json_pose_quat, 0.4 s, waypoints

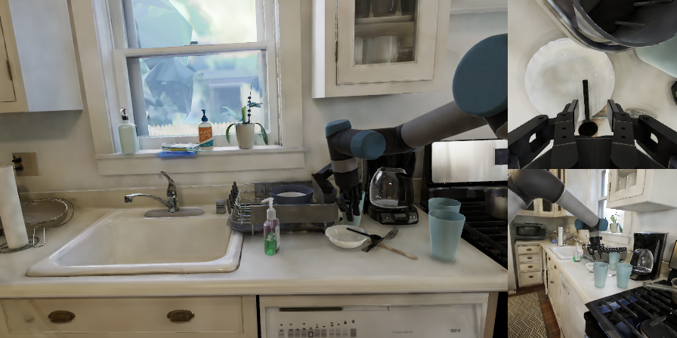R 726 -67 100, -4 -22 -98, 27 -94 20, 34. Camera 50 672 464, 85 -48 -21, -50 -87 -4
{"arm": {"position": [0.726, -0.067, 0.100], "rotation": [0.104, 0.985, 0.133, -0.035], "gripper": 0.034}}

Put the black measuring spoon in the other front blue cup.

{"arm": {"position": [0.734, -0.062, 0.050], "rotation": [0.109, 0.982, 0.151, -0.036]}}
